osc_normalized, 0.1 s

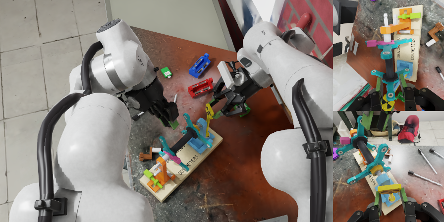R 561 -231 188, -7 70 -71, 99 11 0, 39. L 529 -84 229, -41 -35 -84, 69 49 -53, 35. Camera 2 62 1208, 50 -13 -86, -25 -97 0

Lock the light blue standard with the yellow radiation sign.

[0.002, 0.003, 0.000, -0.003, 0.000, 0.096, 0.99, 0.000, 0.000, 0.000, 0.000, 0.000, 0.000, 0.19]
